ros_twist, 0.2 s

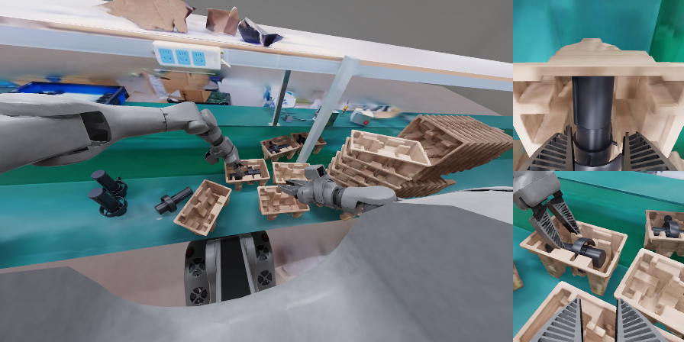R 211 -250 191, 68 29 -67, 39 -92 0, 39. L 378 -101 98, -1 -50 -87, 100 -2 0, 57. Base. Head -14 51. Camera -110 11 704, 61 -23 -76, -21 -97 12

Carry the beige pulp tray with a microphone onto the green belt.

right_twist: {linear: {x: 0.000, y: 0.000, z: 0.000}, angular: {x: 0.00, y: 0.00, z: 0.00}}
right_gripper: {position: 0.039}
left_twist: {linear: {x: -0.066, y: -0.006, z: 0.213}, angular: {x: -0.21, y: 0.03, z: -0.01}}
left_gripper: {position: 0.057}
cmd_vel: {linear: {x: 0.000, y: 0.000}, angular: {z: 0.00}}
head: {pan: 0.00, tilt: 0.00}
